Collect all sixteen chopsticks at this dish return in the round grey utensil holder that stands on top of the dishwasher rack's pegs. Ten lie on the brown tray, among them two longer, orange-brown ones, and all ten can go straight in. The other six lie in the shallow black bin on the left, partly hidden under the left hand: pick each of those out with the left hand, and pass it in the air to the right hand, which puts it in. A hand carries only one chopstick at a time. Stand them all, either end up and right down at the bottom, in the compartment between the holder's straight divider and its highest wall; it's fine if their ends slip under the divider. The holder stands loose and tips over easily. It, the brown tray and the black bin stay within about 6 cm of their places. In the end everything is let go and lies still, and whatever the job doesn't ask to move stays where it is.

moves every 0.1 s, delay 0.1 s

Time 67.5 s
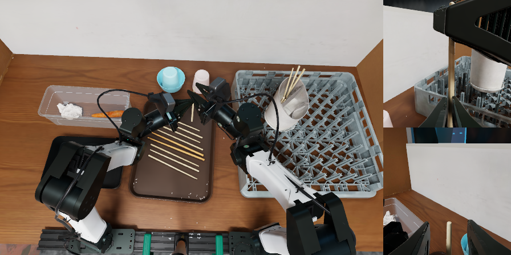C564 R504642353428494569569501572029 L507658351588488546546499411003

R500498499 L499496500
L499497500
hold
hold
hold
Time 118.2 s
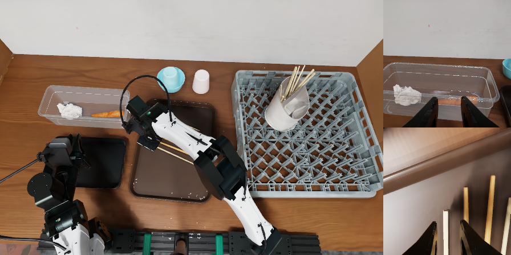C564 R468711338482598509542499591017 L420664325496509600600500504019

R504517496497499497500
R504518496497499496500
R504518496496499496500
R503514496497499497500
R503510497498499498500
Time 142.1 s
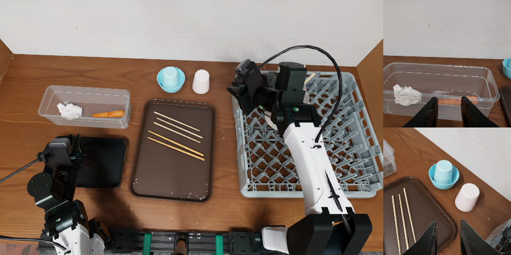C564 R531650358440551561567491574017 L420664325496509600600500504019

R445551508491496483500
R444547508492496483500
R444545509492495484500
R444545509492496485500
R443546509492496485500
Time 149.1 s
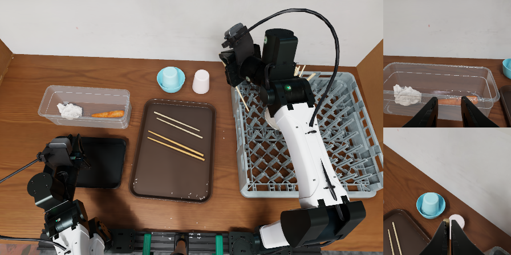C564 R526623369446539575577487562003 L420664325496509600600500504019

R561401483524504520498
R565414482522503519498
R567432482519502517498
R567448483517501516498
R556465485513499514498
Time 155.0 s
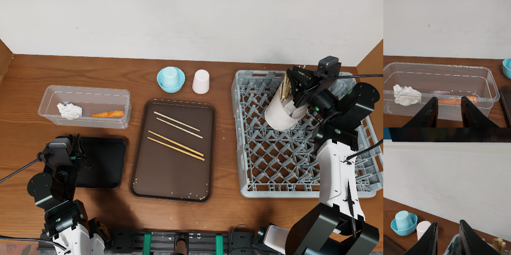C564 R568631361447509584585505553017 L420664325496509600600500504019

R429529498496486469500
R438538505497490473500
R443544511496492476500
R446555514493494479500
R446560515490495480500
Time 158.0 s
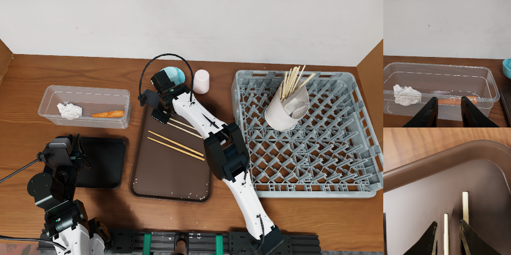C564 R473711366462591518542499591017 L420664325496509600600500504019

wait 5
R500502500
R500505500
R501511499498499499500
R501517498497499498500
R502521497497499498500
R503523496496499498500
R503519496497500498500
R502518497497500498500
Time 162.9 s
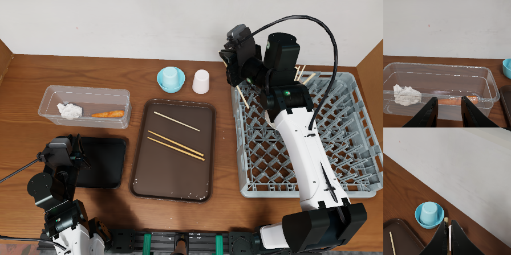C564 R526622370444531577577485562003 L420664325496509600600500504019

R561404479522504519498
R565417480521503519498
R567435481519502517498
R566452483516501516498
R556474487510499515498
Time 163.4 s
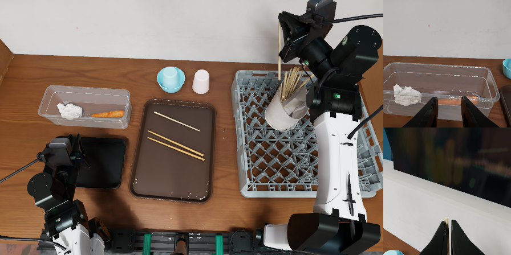C564 R558593372453492588588485546003 L420664325496509600600500504019

R547486492505497514498
R530494494501496511498
R519493493500497508498
R505488489501497505498
R499484487502497502498
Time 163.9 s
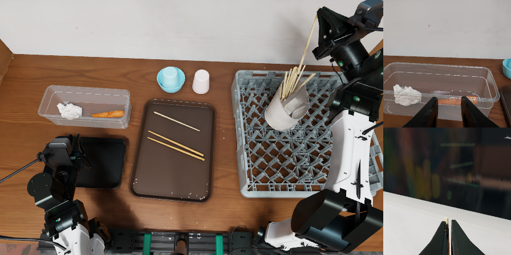C564 R576592373457479588590494543003 L420664325496509600600500504019

R496485487502498501498
R496485487
R497485487
R497485487
R497485488503499499498
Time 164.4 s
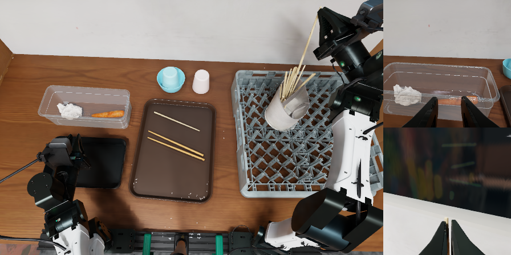C564 R576592373456479587589496545003 L420664325496509600600500504019

R496485488503499499498
R496485489503500499498
R496487491503500499498
R498492495
R500497499
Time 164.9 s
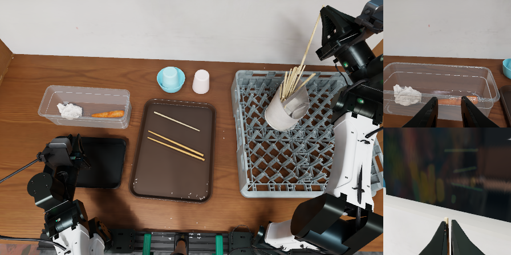C564 R575588370455477586589495545003 L420664325496509600600500504019

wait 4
R501504501
R501509501
R501522501
R501538503
R501554503497500501498
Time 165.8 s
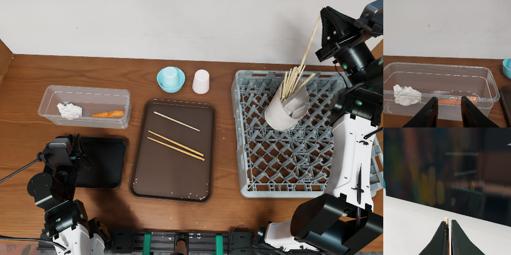C564 R575590370455475586589492545003 L420664325496509600600500504019

R500561501497500501498
R501563499497500501498
R502561497497500501498
R504558496497500501498
R506560496496500501498
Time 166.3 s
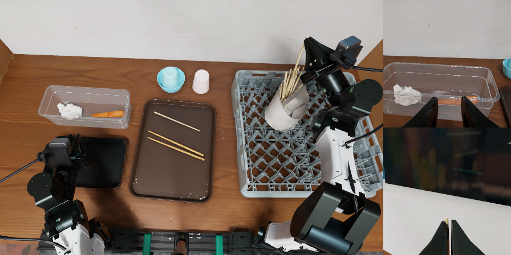C564 R576611368455474585589491545003 L420664325496509600600500504019

R507560498495500502498
R507563501493499503498
R507558502493499503498
R506552501493499503498
R504542501494499503498
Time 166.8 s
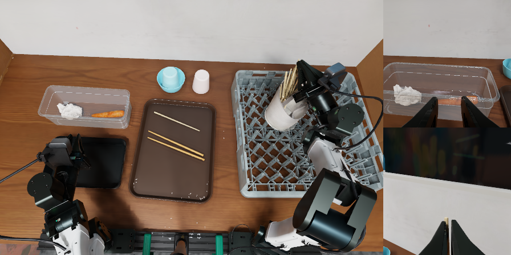C564 R578628366455474585589490544003 L420664325496509600600500504019

R503536501495499503498
R502529502495499503518
R502524502494500503517
R501519502495500502512
R500516502495500502500
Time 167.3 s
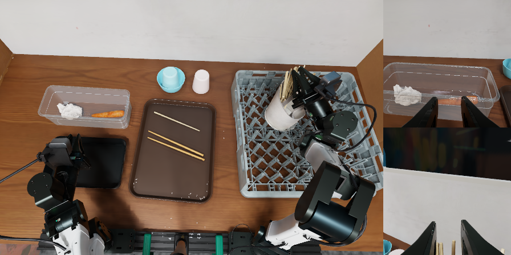C564 R579634365454474585589491545019 L420664325496509600600500504019

R501511501496500502500
R502505500496500502500
R503488497496500501500
R503470494
R480462486495495492500
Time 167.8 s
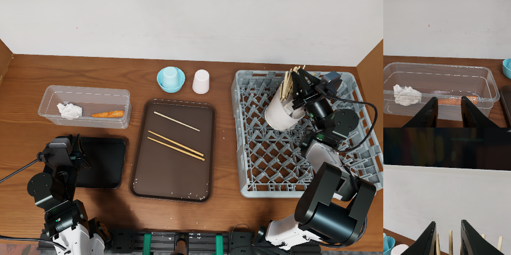C564 R580635366456479587589497545019 L420664325496509600600500504019

R457466481491490484500
R434487480490486475500
R420502484493482469500
R420520493496482469500
R427529502498485471500
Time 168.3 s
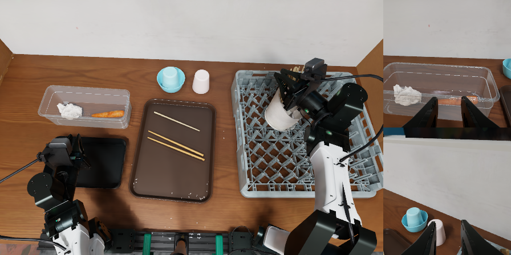C564 R560632359441510580581502559019 L420664325496509600600500504019

R435537510499489475500
R440544516498492478500
R443554521494494480500
R443559521491495481500
R443557521492496482500
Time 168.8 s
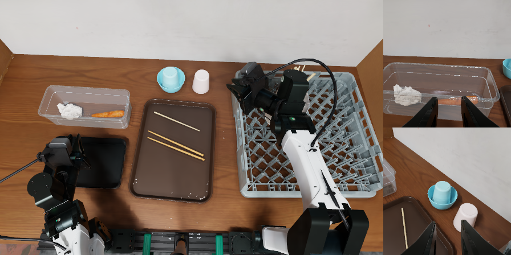C564 R530648361432534565566490574019 L420664325496509600600500504019

R443555520492496483500
R443556519491495483500
R442557518490495483500
R441557517491494483500
R440557517491494484500
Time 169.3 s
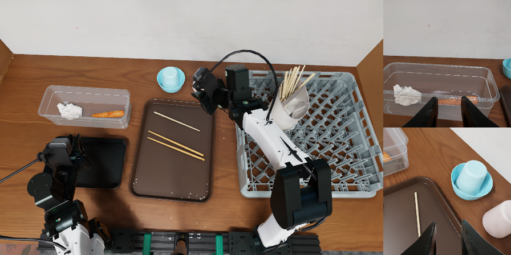C564 R505670367435556551556490582019 L420664325496509600600500504019

R440557516491494484500
R439557516491493484500
R440558514491493485500
R442558513491493486500
R457558508492494488500
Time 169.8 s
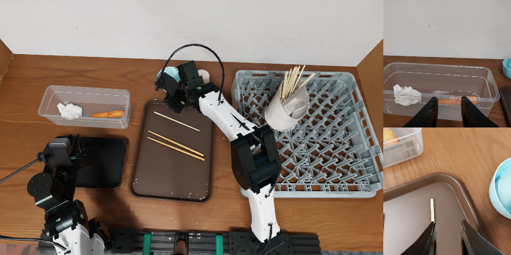C564 R479691373443575533545495589019 L420664325496509600600500504019

R471557504493496490500
R486546500495497492500
R494535499496498494500
R497523498498498496500
R497516498499498497500
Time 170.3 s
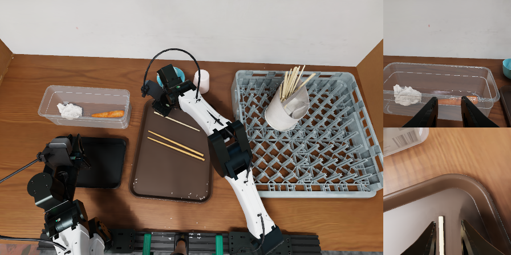C564 R470707375449583524542499591019 L420664325496509600600500504019

R497514497499498497500
R497515497499498497500
R498516496499498497500
R498518495498498497500
R498516495498498497500
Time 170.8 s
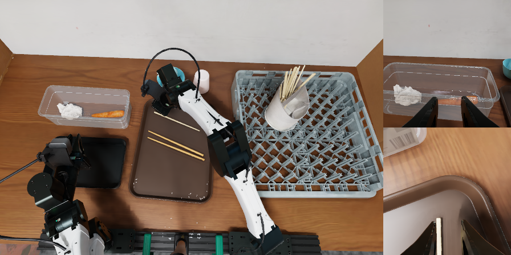C564 R470707375450583525542498591019 L420664325496509600600500504019

R497510496
R497502498
R498496500
R499496501
R500496501
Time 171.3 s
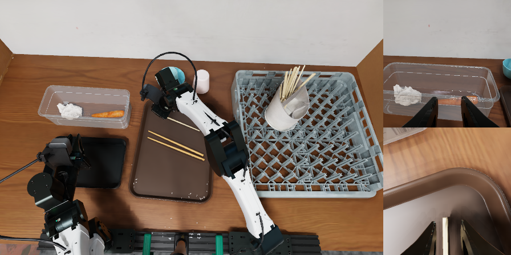C564 R470711374451585522540499592019 L420664325496509600600500504019

R500496501
R500497501
R500497501
R500498501
R501499500
hold
R501502500
R501505499499499500500
R502511498498499499500
R502517497497498499500
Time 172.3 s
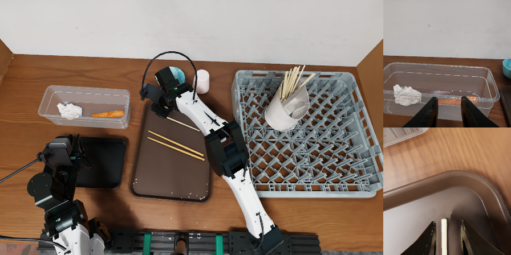C564 R469711374451584523540499592019 L420664325496509600600500504019

R502521496497498498500
R502525496496499498500
R502524495495499498500
R503521496496500499500
R502516497497500499500
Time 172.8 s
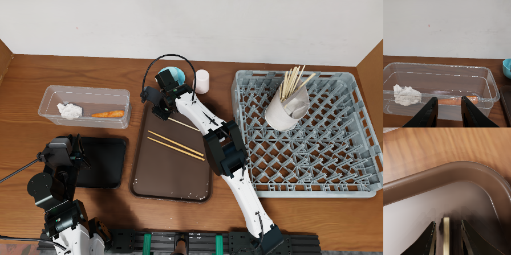C564 R470715373453586520539500592019 L420664325496509600600500504019

R501512497
R501512497
R501512498
R501512498
R501512498
R501510498
R501509498
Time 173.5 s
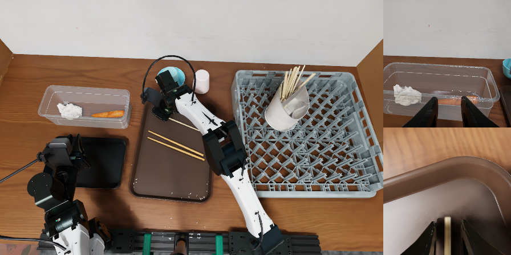C564 R470716373453586520539500592019 L420664325496509600600500504019

R500508498498500500481
R500508498498499500481
R501508498499500499495
R502508498
R503508498
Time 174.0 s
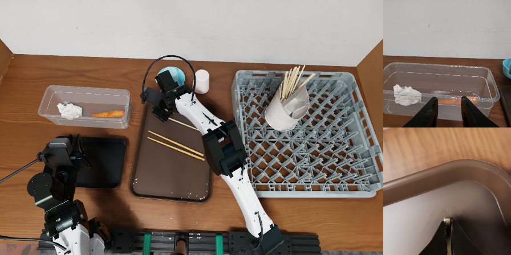C564 R469716373452586519538501592003 L420664325496509600600500504019

R503508498
R502502498500500500498
R501496499
R501479500503500501498
R500461502505500503498
R506435502510501507498
R512410502514503510498
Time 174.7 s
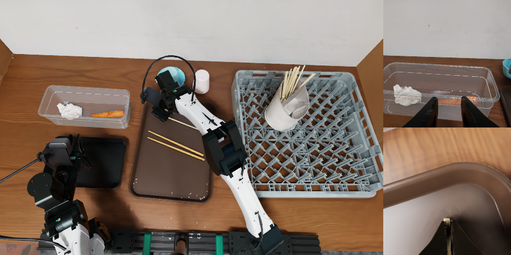C564 R469716373451585520538500592003 L420664325496509600600500504019

R525387501519505515498
R535370504522507519498
R544369500521509520498
R545377495520509520498
R544387489518508520498
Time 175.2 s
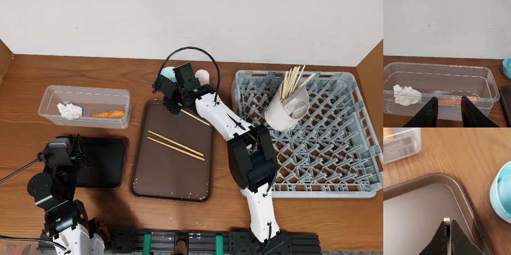C564 R482688373443572540546488588003 L420664325496509600600500504019

R543392485517507519498
R544391484517507520498
R545389484518507520498
R545389482518506520498
R545391479518506520498
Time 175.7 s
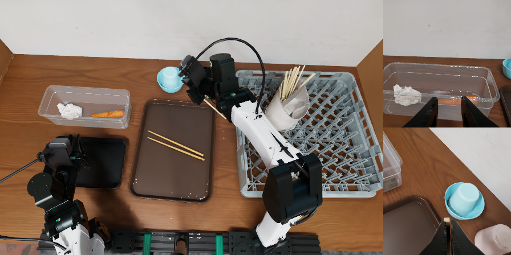C564 R500656372437549560560482578003 L420664325496509600600500504019

R545394477518506520498
R546395475518506520498
R546397474517506519498
R546399472517505519498
R551402473518505519498
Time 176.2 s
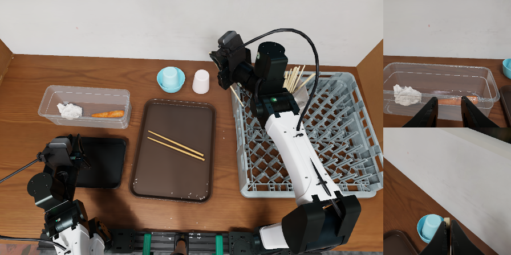C564 R519625371438521575573482566003 L420664325496509600600500504019

R556402474520505519498
R564409475521505519498
R568418475520504518498
R570435478518503517498
R569452481515502516498
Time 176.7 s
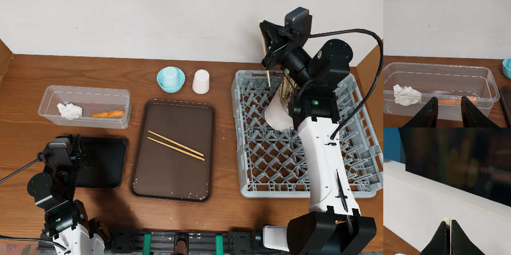C564 R549598371448487584585483550003 L420664325496509600600500504019

R558473488509500515498
R550491496503499514498
R533493496501498511498
R521488491502498508498
R506482486503497505498
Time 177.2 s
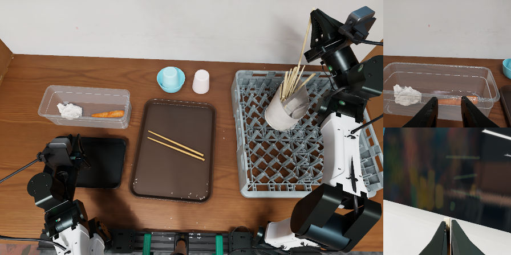C564 R573593373456468584589490543003 L420664325496509600600500504019

R499480485503498502498
R496481485503498501498
R497480485503499500498
R497480485503499500498
R497480485504500499498
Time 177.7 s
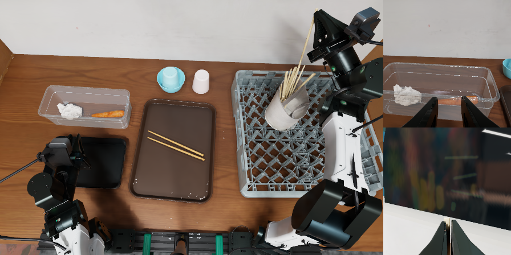C564 R575593373455467583589494545003 L420664325496509600600500504019

R497480486504500499498
R496480486504500499498
R496482487504500499498
R496485490503500499498
R498492495
